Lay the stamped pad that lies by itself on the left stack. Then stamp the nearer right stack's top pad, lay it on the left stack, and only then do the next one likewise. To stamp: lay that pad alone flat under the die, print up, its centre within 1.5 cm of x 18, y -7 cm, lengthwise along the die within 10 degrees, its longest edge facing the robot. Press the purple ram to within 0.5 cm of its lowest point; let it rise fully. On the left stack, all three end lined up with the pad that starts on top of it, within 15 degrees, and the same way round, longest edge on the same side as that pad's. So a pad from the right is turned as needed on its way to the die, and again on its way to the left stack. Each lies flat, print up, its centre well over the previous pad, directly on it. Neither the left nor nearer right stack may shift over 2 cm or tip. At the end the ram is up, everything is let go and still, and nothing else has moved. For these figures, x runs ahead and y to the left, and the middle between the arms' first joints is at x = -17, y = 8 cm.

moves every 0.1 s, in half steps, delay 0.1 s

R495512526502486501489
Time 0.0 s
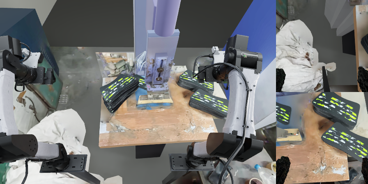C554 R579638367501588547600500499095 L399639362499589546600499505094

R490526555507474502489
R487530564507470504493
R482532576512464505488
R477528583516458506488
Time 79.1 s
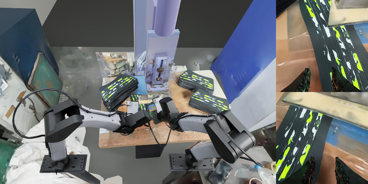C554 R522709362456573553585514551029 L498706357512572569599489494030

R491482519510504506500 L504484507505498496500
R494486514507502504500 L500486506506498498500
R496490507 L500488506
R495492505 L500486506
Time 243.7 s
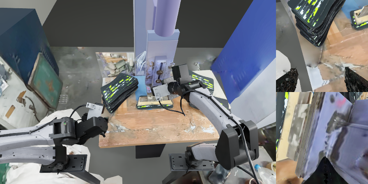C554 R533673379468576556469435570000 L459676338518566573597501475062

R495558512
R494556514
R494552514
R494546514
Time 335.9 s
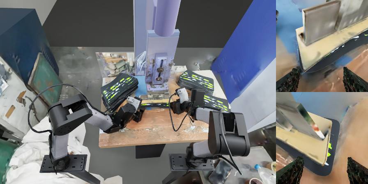C554 R552704376457567561587512548059 L506706369550548572585489449058

R490518480494498500500
R492518479494498500500
R492518479
R492518479
R492518479
R492518479
R492518479
R493516483
R497510490
R501504496
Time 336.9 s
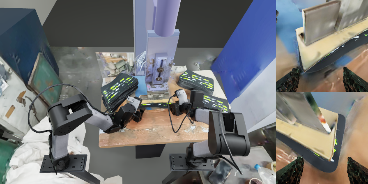C554 R551706374456568559586513549059 L506706369550548572585489449058

hold
R501502498
hold
R501508498 L498504507
R502512499 L496510514
R502516501 L497512518
R502518501 L499510517
R502516501 L504504515
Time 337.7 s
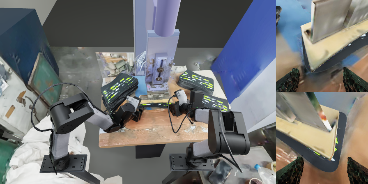C554 R551707374456568559586514549059 L504708371548549572586490450058

R503514503 L508500514
R503514503 L508502512
R503514503 L507506509
R503514503 L504510507
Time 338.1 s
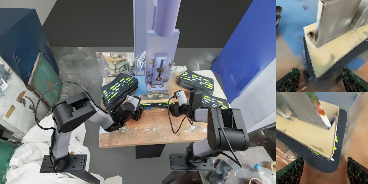C554 R551709374456568559586513549059 L505709373549548573585489449058

R502516501 L504514505
R501518498 L501516504
R502520493 L499520502
R502522491 L498524501495502504500
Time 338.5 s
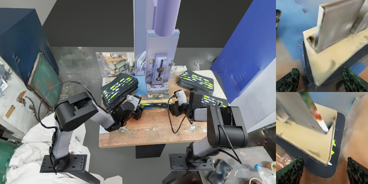C554 R551709376456566561586512549059 L505709375550546573585488449058

R504524491 L498528499495502505500
R503522489494500500500 L497528497493502506500
R503522487492500500500 L494528493493502506500
R502522485491500498500 L492528492491502507500
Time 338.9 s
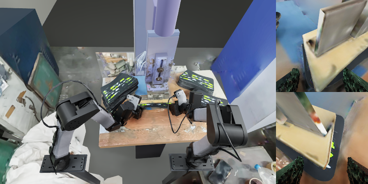C554 R551709376456565562586511550059 L506709375551544574585488449058

R502522485491500498500 L492528492492502508500
R504522484489502499500 L492528492492500508500
R503524482489502499500 L492528492492500508500
R501522483489500499500 L492528492492500508500
R504522484491500498500 L492528492492500508500
R504522484491502498500 L492528492492500508500
R504522484489502499500 L492528492492500508500
R504522484489502499500 L492528492492500508500
R504522484489502499500 L492528492492500508500
R504522484489502499500 L491526490492500508500
R504522484489502499500 L491526490492500508500
R504522484489502499500 L491526490494500508500
R502522485489500499500 L491526490494500508500
R502522485489500499500 L491526490492500508500
R496520487491502498500 L499528490492500508500
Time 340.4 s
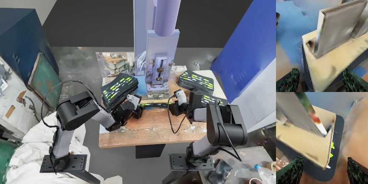C554 R551709377456565562586511550059 L506709376551544574585488448058

R490520488493504496500 L506532490493500510500
R482520488493504498500 L514530490493500510500
R477520486491504498500 L515530487493498510500
R479520483490502501500 L517530487492498508500
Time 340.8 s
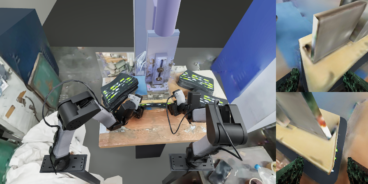C554 R549709377457565563586509550059 L508709377550544574585489448058

R481520483488502501500 L517528485491498507500
R488520480488504501500 L512528484490496507500
R490522480488504501500 L512528484489496505500
R492522471487508499500 L510526476491492505500
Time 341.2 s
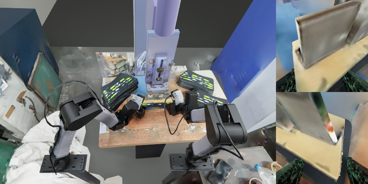C554 R548709377459565564588508548059 L509709377547545576587493451058

R496524462485512500500 L508526471490486503500
R495526445484514500500 L507528457490484503500
R495528431480514501500 L507532442488484503500
R492534417472510504500 L500542425482488511500
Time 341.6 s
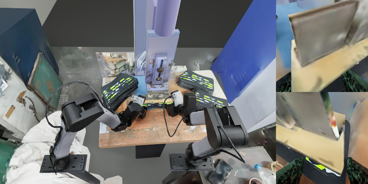C554 R548709375464565567590506543059 L510709376540544580590494458058

R489540408466504503500 L493552417474490518500
R483542403459492503500 L486554406462492521500
R479544396453482503500 L478560392449494527500
R480542398452474501500 L478556375442496524500
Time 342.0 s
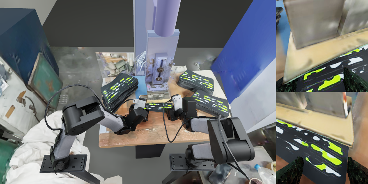C554 R547709368466568564591508540059 L509709371530549582595494469058

R479540396452470499500 L477554365440496523500
R477538394451466497500 L475548364439494519500
R474536391452464499500 L473544364438492515500
R471534388452464499500 L473542364437490513500
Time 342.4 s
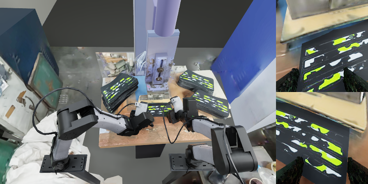C554 R547709362464575556588506548059 L509710359522564574597495476058

R470532386452464499500 L473536364437488511500
R466528387452464501500 L476530370440486508500
R465524387452462501500 L480524377443482503500
R463522388458462505500 L484518384456482500500
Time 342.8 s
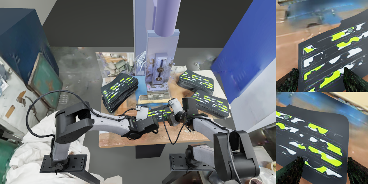C554 R546709358463580547583506555059 L509710349516575564598493483058

R463520388463462508500 L491512393467480495500
R462520386465464510500 L490512395476480494500
R462520386468464511500 L491510399481478493500
R465518387470464510500 L490510403483478492500
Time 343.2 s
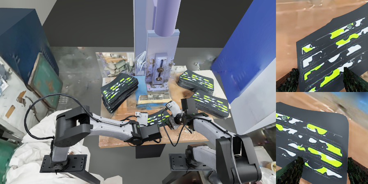C554 R543709351460583538576507564059 L509710336511580559599491493058

R467518389470464512500 L489508408486476494500
R468518393470466510500 L489508416486476494500
R472518398472468510500 L490506428490476494500
R475518403471472508500 L488508443493480496500
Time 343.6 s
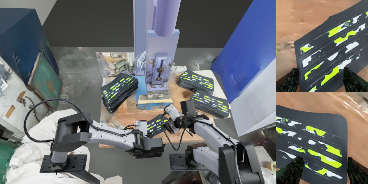C554 R541709345455583533570509571059 L509710325509582556599488501058

R478518413474474509500 L493508454495482495500
R479518419475478507500 L496508462495486495500
R481518424477480506500 L501508465495488495500
R482516426477480506500 L503508466494490493500
